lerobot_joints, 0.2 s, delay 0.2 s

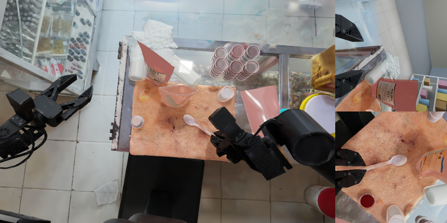R joints -41 -59 51 -133 -123 77 -60, 260 -146 68, 15 20 -97, 77 -63 -1, 6. L joints 23 115 -48 -128 65 -48 22, 359 310 127, 80 -38 -47, -43 -90 0, 62. Camera 228 15 773, 13 2 -99, 16 -99 0
{"right_j1.pos": -41.1, "right_j2.pos": -59.0, "right_j3.pos": 51.3, "right_j4.pos": -132.8, "right_j5.pos": -123.5, "right_j6.pos": 77.0, "right_j7.pos": -60.1, "right_grip.pos": 6, "left_j1.pos": 23.5, "left_j2.pos": 115.1, "left_j3.pos": -47.6, "left_j4.pos": -128.1, "left_j5.pos": 65.0, "left_j6.pos": -48.1, "left_j7.pos": 21.9, "left_grip.pos": 60}

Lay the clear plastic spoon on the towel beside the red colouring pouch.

{"right_j1.pos": -51.8, "right_j2.pos": -45.1, "right_j3.pos": 67.3, "right_j4.pos": -132.7, "right_j5.pos": -139.9, "right_j6.pos": 56.5, "right_j7.pos": -85.5, "right_grip.pos": 0, "left_j1.pos": 23.5, "left_j2.pos": 115.1, "left_j3.pos": -47.6, "left_j4.pos": -128.1, "left_j5.pos": 65.0, "left_j6.pos": -48.1, "left_j7.pos": 21.9, "left_grip.pos": 60}
